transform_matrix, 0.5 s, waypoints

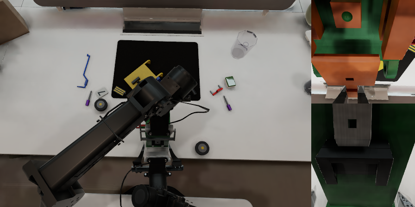R 247 -6 38, 96 6 -27, 6 -100 0, 86. L 379 -7 181, 42 1 -91, -4 100 -1, 10. Camera 143 -4 756, 35 1 -94, 4 -100 0
right matrix: 0.269 0.057 0.962 0.247 0.011 -0.998 0.056 -0.006 0.963 -0.004 -0.269 0.038; gripper: 0.086
left matrix: -0.907 -0.037 0.420 0.379 -0.038 0.999 0.007 -0.007 -0.420 -0.010 -0.908 0.181; gripper: 0.010

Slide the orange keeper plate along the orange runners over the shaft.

right matrix: 0.264 0.037 0.964 0.248 0.014 -0.999 0.035 -0.011 0.964 0.004 -0.264 0.038; gripper: 0.087
left matrix: -0.907 -0.039 0.419 0.379 -0.038 0.999 0.011 -0.006 -0.419 -0.006 -0.908 0.181; gripper: 0.000
